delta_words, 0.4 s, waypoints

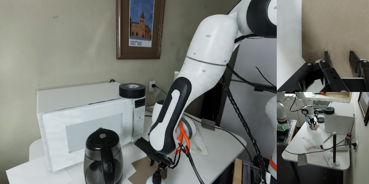R 104 536 514, -5 100 4, -69 -6 72, 42. Camera 551, 1 30 95, 100 -4 0

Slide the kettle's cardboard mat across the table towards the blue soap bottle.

R right 8 up 4 near 9 tipnear 1 tipright 1 close 1
